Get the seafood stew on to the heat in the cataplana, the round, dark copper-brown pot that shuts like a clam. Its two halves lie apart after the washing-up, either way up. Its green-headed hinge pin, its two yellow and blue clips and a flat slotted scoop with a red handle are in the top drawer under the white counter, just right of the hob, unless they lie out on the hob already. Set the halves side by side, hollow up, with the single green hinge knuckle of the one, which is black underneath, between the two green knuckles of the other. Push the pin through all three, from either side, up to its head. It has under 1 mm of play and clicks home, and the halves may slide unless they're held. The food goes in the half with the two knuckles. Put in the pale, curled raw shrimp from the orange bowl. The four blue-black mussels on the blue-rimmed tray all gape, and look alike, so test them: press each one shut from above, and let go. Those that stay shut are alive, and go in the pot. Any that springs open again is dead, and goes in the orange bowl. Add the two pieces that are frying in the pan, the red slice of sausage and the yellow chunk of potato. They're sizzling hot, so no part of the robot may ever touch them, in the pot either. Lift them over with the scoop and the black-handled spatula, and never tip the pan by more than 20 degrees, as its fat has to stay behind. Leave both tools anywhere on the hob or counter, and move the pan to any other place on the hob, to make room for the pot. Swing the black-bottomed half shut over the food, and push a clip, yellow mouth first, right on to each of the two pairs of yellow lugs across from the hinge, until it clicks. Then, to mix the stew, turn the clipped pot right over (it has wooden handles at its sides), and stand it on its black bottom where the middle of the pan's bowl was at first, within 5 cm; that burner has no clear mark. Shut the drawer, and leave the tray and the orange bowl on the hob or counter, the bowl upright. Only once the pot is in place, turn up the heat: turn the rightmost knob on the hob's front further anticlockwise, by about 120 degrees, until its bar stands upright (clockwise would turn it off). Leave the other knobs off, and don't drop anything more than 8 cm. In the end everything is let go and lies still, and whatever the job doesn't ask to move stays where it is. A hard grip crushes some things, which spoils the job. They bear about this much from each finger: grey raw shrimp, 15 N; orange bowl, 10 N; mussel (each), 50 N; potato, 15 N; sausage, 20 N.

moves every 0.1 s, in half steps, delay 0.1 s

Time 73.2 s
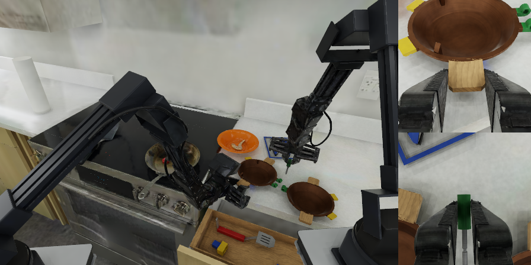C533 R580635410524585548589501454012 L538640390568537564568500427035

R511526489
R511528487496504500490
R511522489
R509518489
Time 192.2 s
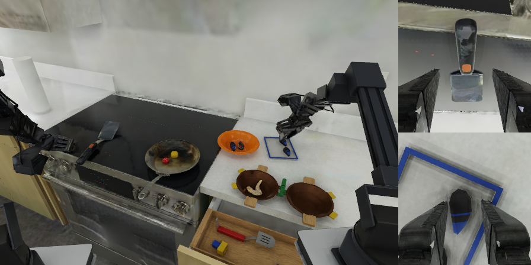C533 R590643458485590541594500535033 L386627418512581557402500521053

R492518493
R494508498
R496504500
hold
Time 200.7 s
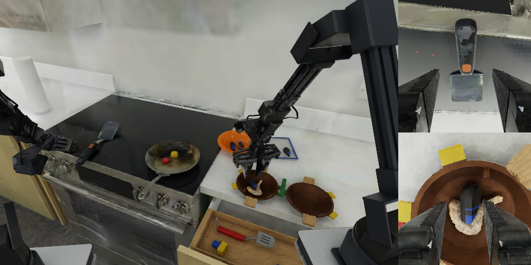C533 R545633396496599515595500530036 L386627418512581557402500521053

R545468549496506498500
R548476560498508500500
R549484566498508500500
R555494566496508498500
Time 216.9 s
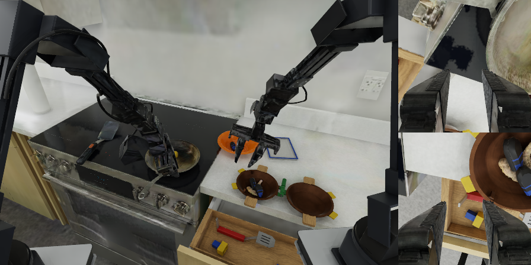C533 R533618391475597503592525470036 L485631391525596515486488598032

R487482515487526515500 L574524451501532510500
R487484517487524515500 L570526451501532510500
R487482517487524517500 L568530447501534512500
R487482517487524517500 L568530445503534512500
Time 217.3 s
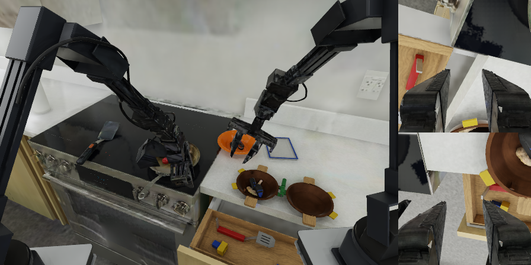C533 R529616393466594500584530455036 L497635383522597511505487599032

R487480519487524517500 L566530443503534510500
R485480519487522517500 L564530441503534510500
R485480519487522517500 L564530443503532510500
R487480517485522517500 L562532440505532510500
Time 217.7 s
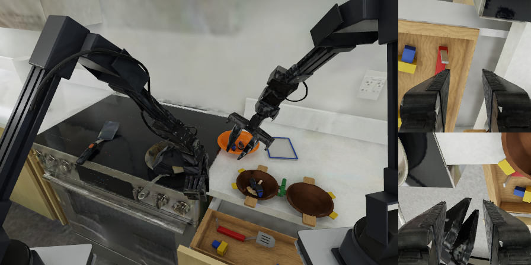C533 R525613395457590497574533442036 L508639373518598509524487596032

R487478519485522519500 L562532440507534509500
R487480519485520519500 L562532440507534509500
R495484516491514511500 L543522461504524506500
R489480517487516515500 L524512480502512504500
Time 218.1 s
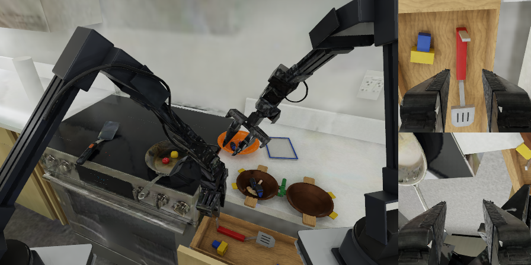C533 R522610397448585494563534430036 L518644363514599509542485590032

R482474521482522521500 L508506497
R478472522476526526500 L502504500
R478470526476526528500 L502504498
R476468526474526530500 L500506498
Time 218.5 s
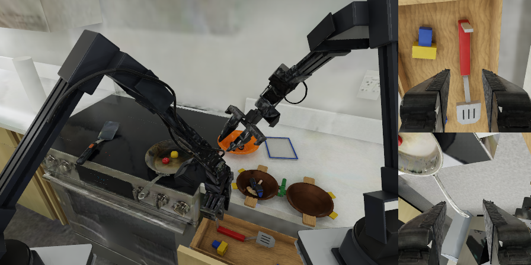C533 R517607399437577491550531419036 L518644363514599509542486589032

R474466526474524530500
R476468526474522532500
R474466526474522532500 L504498498
R476464528474520532500
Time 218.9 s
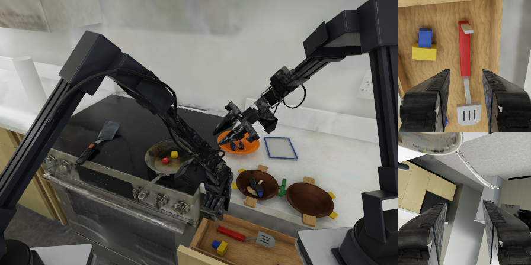C533 R512603402423563488533523408036 L518645363514599509542485589032

R474464526473518534500
R476462528473516534500
R476462528473516534500
R476460528473514534500
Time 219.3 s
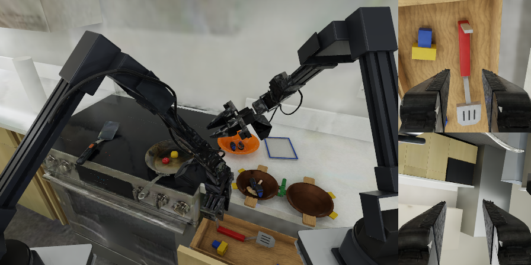C533 R505598406411543487519509402036 L518644363514599509543485589032

R476458530473514536500
R474460528473510538500
R474458528475510538500
R470458526475506538500
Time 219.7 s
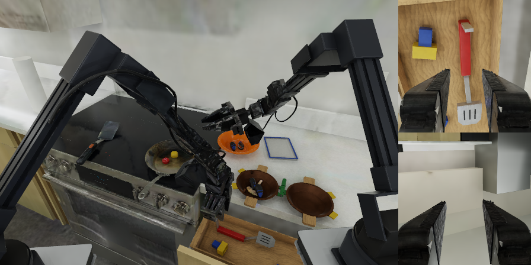C533 R500593411403521488511495401036 L518644363514599509543485589032

R466456524477504540500
R475464514486502527500
R479466513490500525500
R481464517490500527500
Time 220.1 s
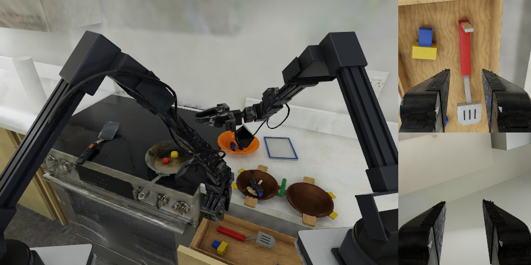C533 R496590413401506488511487402036 L518644363514599509543486589032

R481466515490498527500
R487472511495500520500
R489474509497500516500
R491472509497498516500
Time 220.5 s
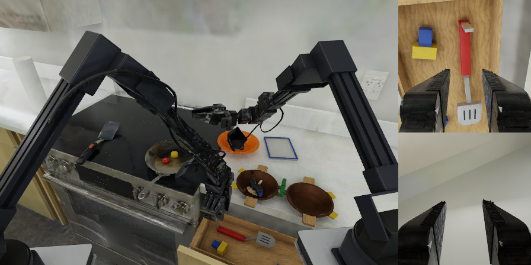C533 R493587415401494488513483402036 L518644363514599509543486589032

R489472509497498518500
R489472509497498518500
R489472509497498518500
R491472509497498516500
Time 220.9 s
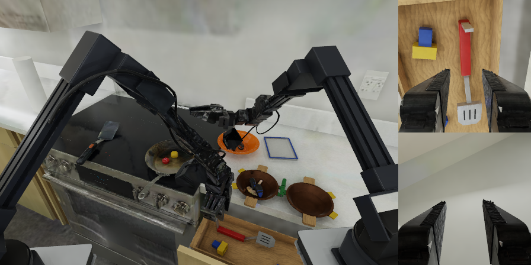C533 R491586416402486487516480403036 L518644363514599509543486589032

R496476506499500512500
R500480504501500508500
R502482502502500506500
R502484502
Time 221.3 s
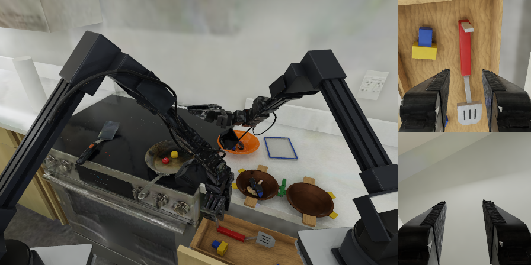C533 R491585417402482487517479404036 L518644363514599509543486589032

R502484502
R502482502
R500486502
R502488502
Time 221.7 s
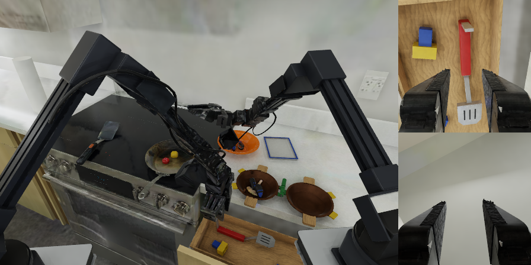C533 R491584417403481487517480404036 L518644363514599509543486589032

R502490502
R500492500
R500492500
R500492502
R500494500
R500496500
R500496500
R500496500
R500496500
hold
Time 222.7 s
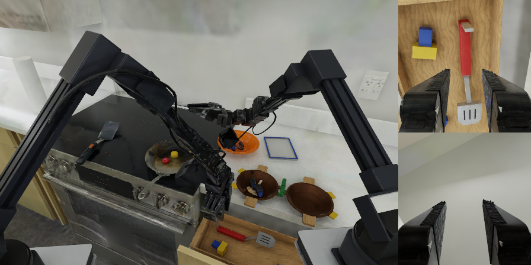C533 R491583417403480487517480404036 L518644363514599509543486589032

hold
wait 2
L500530506
L499558512
L495576514
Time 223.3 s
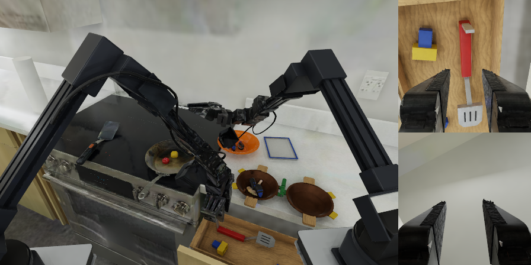C533 R491583417403480487517480404036 L519649363514599509543486589032

L495552516
L497546514
L501544512
L501546512
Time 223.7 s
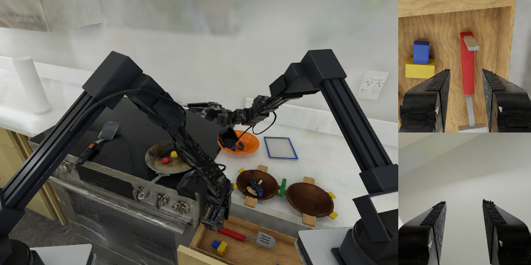C533 R491583417403480487517480404036 L519659364514599509543486589032

L499530510
L499524510
L497524510
L497524510
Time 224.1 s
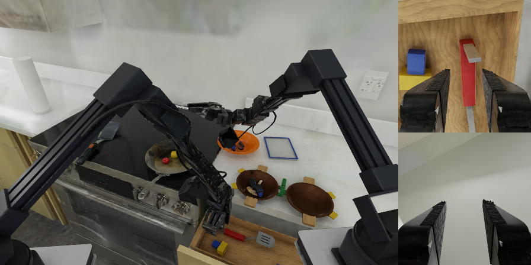C533 R491583417403480487517480404036 L520663364514599509543486589032

L497522510
L497520510
L495520508
L497520510
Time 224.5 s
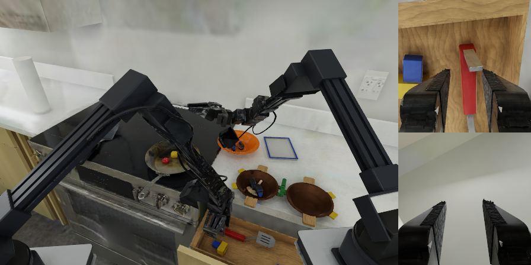C533 R491583417403480487517480404036 L520666364514599509544486589032

L497516510
L495508510
L493504508
L494504506
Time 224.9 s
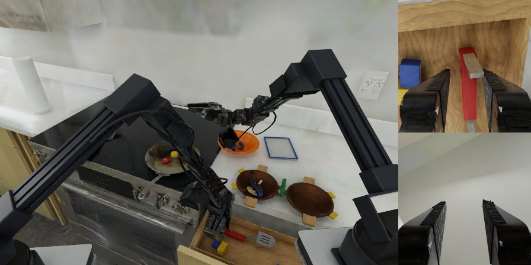C533 R491583417403480487517480404036 L521668365514599509544486589032

L494504506
L494504506
L496502506
L498500504
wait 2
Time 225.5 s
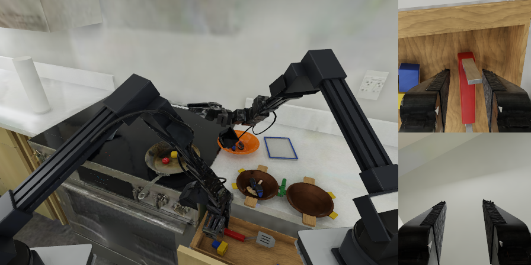C533 R491583417403480487517480404036 L520668365514599509543486589032

hold
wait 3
L500500500500500500468
L502498502500500498468
L502500500500500498483
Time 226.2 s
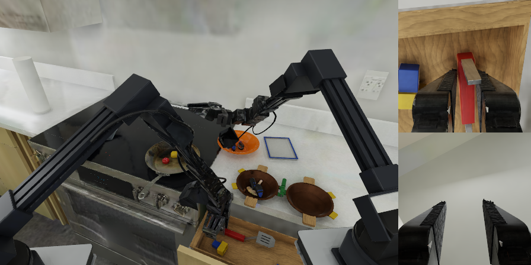C533 R491583417403480487517480404036 L520668365514599509543486589017

L500500500500500500484
L500500500500500500484
L500502496500500500484
L492454493
L487404485
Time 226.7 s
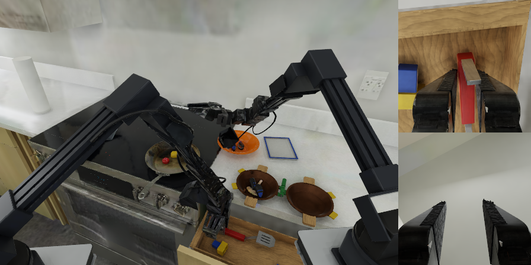C533 R491583417403480487517480404036 L519668365514599509543486589017

L485366487
L487352487
L479358482
L473364480
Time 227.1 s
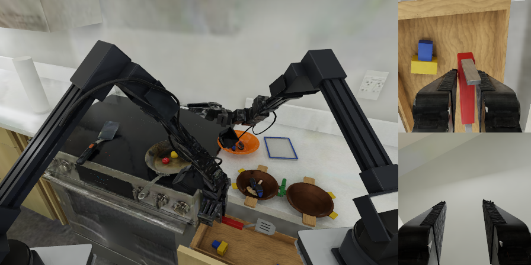C533 R491583417403480487517480404036 L515642363514599510542485590017

L469386484488492497490
L463410487478486494490
L452426497471476492490
L444432504469470490490
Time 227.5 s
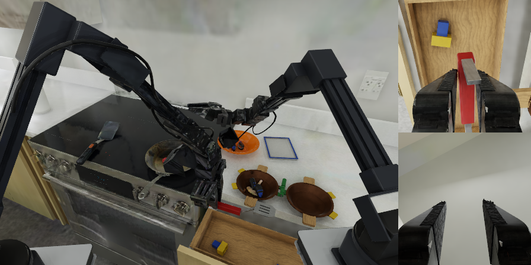C533 R491583417403480487517480404036 L510628361516599500536494593017

L445432506469468484490
L447434506469470482490
L451438514470470478490
L454440521472470474490
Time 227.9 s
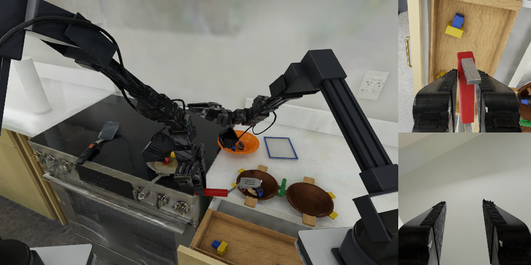C533 R491583417403480487517480404036 L501618363527595486520509598017

L460448523472468472490
L466452524474470470490
L470456526476472468490
L472456528478472466490
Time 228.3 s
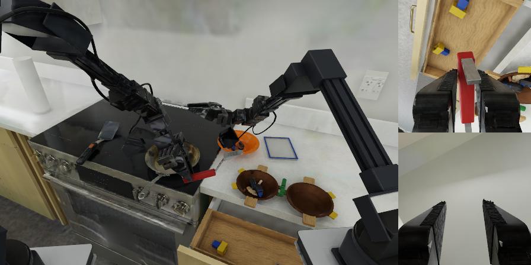C533 R491583417403480487517480404036 L494610368546586478506522597017

L472456532481472464490
L471458536481472463490
L473460538483474461490
L475464540485474461490
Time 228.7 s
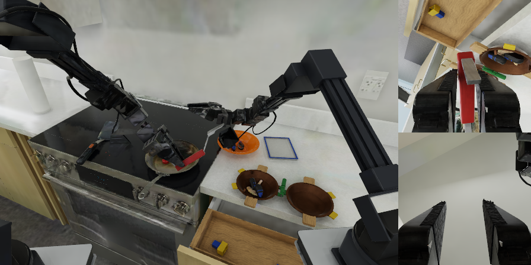C533 R491583417403480487517480404036 L487602375569569480496532595017

L479470543487474459490
L481470547491476457490
L481472547493476457490
L483474547493476457490
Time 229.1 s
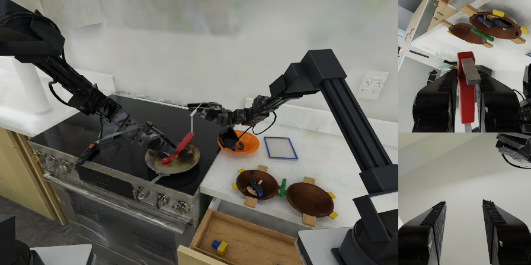C533 R491583417403480487517480404036 L483597383586549488492537593017

L484474551497476458490
L484474557501478456490
L485478563505478456490
L485478569507478456490
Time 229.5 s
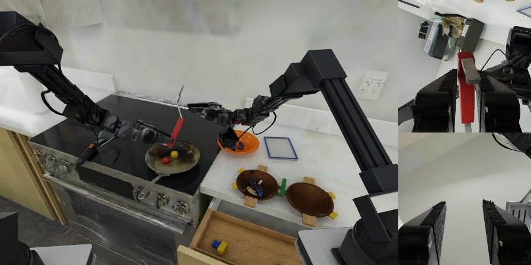C533 R491583417403480487517480404036 L480594392596526500490536593017

L489484569511478457490
L493488570513480457490
L497492548508486471490
L497492542510488475490
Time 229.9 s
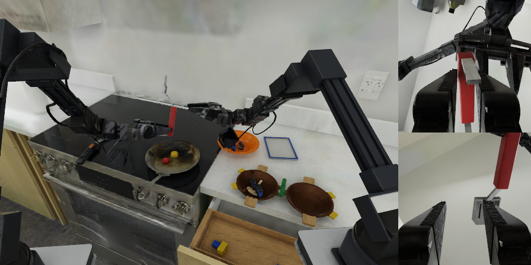C533 R491583417403480487517480404036 L479592402599507510488532594017

L497492542512488477490
L495494542512488477490
L498494528507492482490
L498496524507494484490
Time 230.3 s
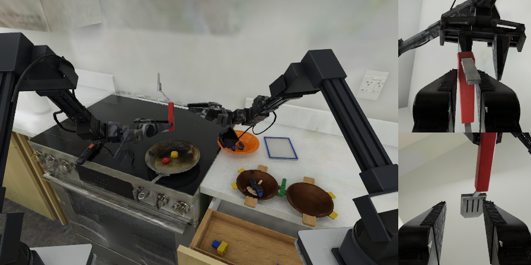C533 R491583417403480487517480404036 L479592408599495516486527595017

L498496522509494485490
L498494522509494487490
L499492520509494487490
L501494518507494486490
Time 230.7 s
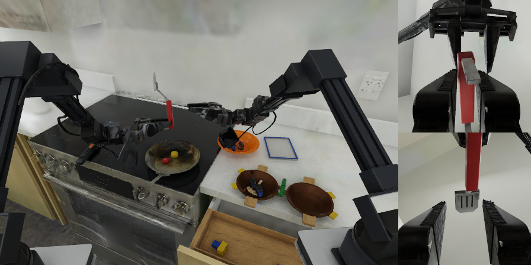C533 R491583417403480487517480404036 L478592412597487520483522596017

L501494518507494486490
L503494516507496490490
L505494508505498492490
L506494502
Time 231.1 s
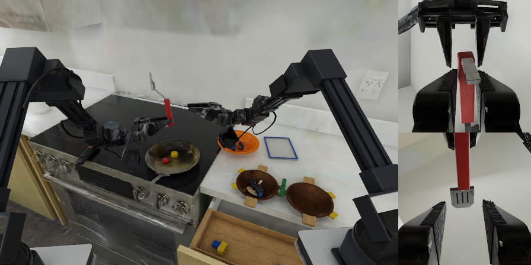C533 R491583417403480487517480404036 L477592414596483522481520596017

L508494501
L506494498
L508494499
L508496499
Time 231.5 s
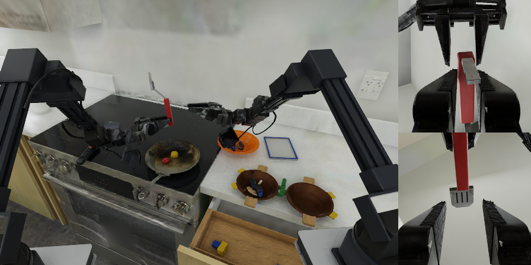C533 R491583417403480487517480404036 L478592414596481522482520596017

L504498500
hold
hold
hold
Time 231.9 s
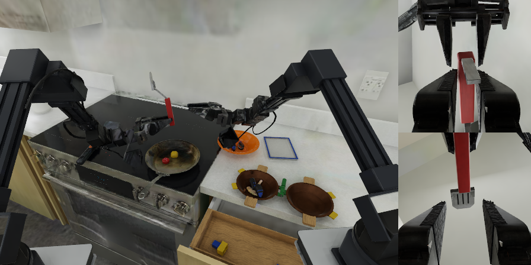C533 R491583417403480487516480403036 L478591414596481521482520596017

hold
R474502496502508500500
R453508491502516500500
R441504486502518502500
R457500487502510500500
R466498494
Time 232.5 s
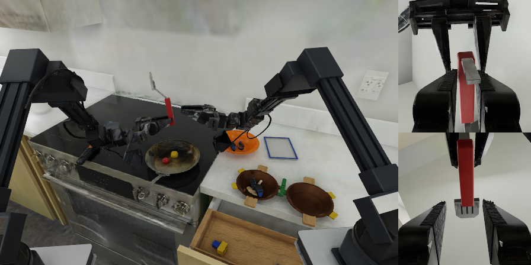C533 R483584415402480494510481402036 L478591414596481521482520596017

R474494500
R474492500
R476492498
R478490498
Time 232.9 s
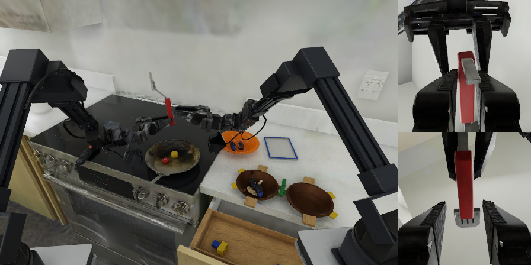C533 R479584415402481495508481402036 L478591414596481521482520596017

R482492501
R480492503
R478492500
R478492498
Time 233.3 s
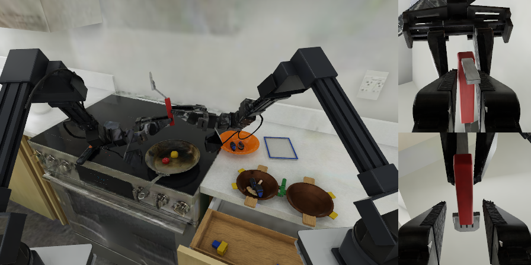C533 R476583415402481496508482402036 L478591414596481521482520596017

R482494499
R488496499
R494496502
R496498502
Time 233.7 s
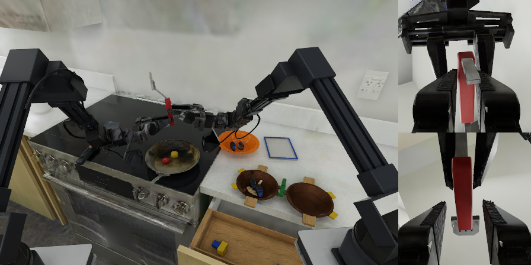C533 R475583415402481496508482402036 L478591414596481521482520596017

R496496502
R496498500
hold
hold
hold
R500504500
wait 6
R500502500500502500464
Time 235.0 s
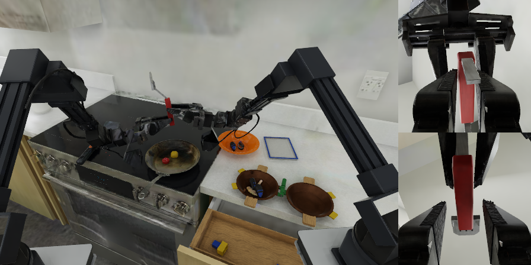C533 R474582415402481495508482402036 L478591414596481521482520596017

R500502502500502500464
R500502500500500500479
R502502500498500500486
R502502500500500500486
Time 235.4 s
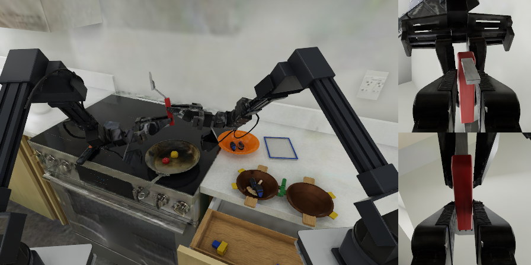C533 R474582415402480496508482402016 L478591414596481522482520596017

R502502500500500500486
R502502500
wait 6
L500500500500500500534
L500500500500500500534
L500500500500500500526
L502498500500500500507
hold
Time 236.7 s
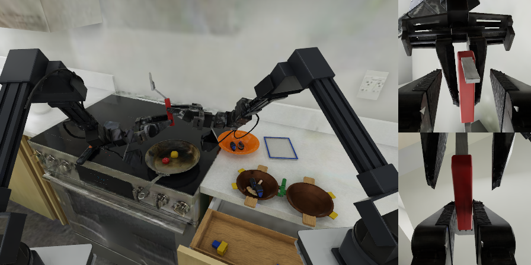C533 R474583415402480495508482402016 L478591414596481522482520596049

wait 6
L473506492
L443512488
L419516482
L428514491
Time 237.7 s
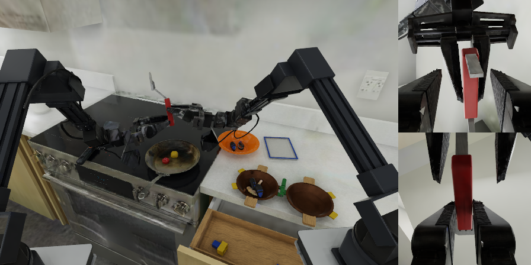C533 R474582415402480495508482402016 L473592412596481520484518597049

L430520491492494503500
L431528487487494507500
L441524490487494507500
R521490481493496487490 L436524497483488515500
